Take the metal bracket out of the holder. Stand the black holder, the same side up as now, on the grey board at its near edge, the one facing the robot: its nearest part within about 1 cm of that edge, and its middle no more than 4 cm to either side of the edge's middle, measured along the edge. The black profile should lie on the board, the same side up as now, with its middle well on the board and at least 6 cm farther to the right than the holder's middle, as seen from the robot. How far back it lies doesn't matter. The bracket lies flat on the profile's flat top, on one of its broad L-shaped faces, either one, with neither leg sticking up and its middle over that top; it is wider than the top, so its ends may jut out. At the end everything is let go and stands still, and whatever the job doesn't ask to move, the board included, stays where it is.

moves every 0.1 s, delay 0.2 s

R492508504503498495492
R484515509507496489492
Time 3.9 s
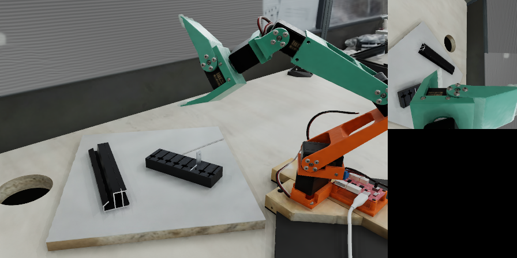C525 R494535352421557522544578454085

R480520511509494485485
R480519512508494487489
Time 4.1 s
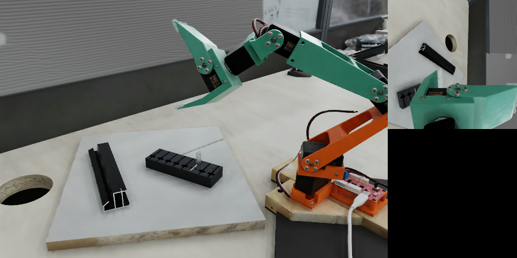C525 R492537353423561521548576456081

R481520514508494487484
R481521514508493486489
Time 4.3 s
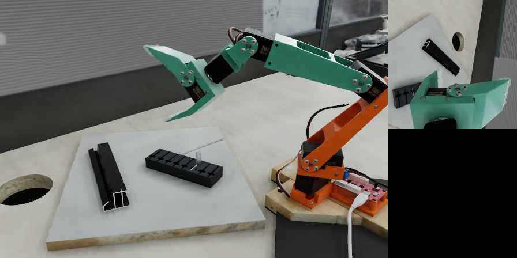C525 R488542354429567520558573464073

R481521514507492486485
R482520514506492487490
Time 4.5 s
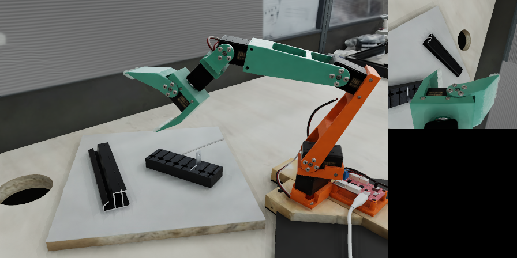C525 R484546356435573520567568470064

R490512510504496492494
R492511508503495493492
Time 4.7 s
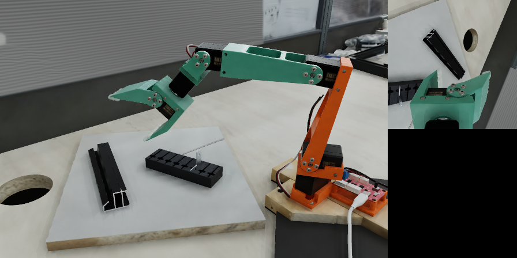C525 R478551359441578520576562480053

R491513509504494491493
R492514509503494491495
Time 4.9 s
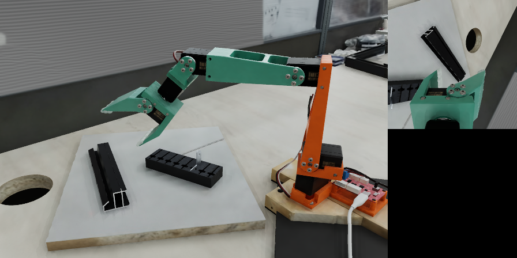C525 R476553360443580520578560484050

R495507507502497495500
R496506504502497496500
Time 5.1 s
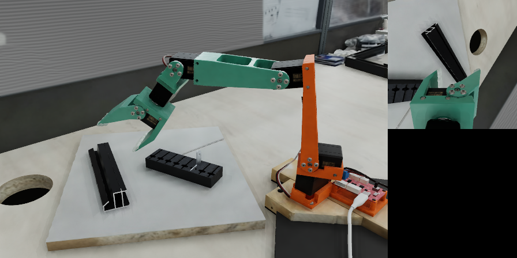C525 R474556361448583519583555488045

R496507503502495495500
R497508503502496495500
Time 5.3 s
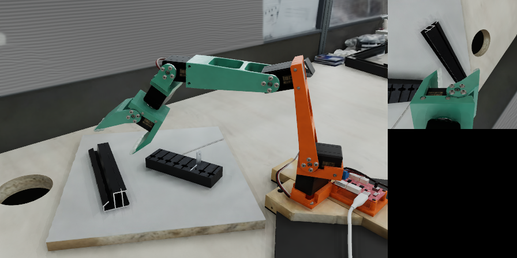C525 R474557361449584518584554489045

R497506502502496496500
R498506501502496496500
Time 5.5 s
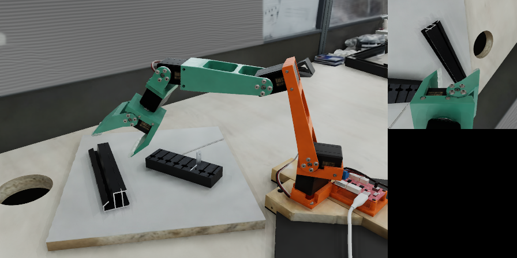C525 R473559362451585518586551493045

R497506502502496496500
R497506502502496496500
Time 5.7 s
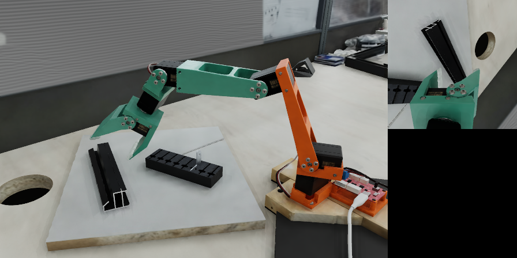C525 R472560362453586517587549495045

R499503502501497498500
hold
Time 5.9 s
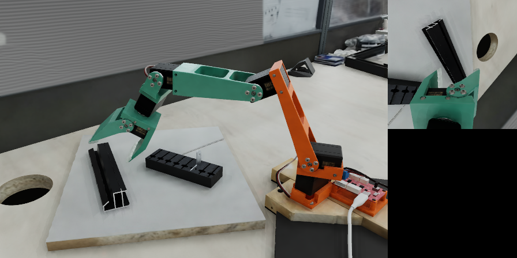C525 R471561362454587517588547497045

hold
hold
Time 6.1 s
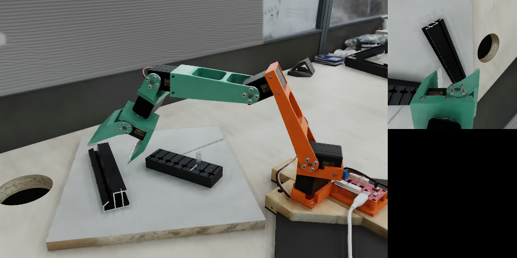C525 R471561362454587517588547497045

hold
hold
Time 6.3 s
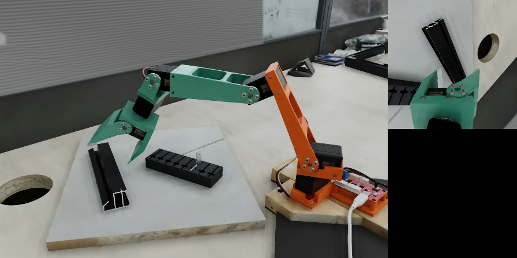C525 R471562362454587517588547498045

hold
hold
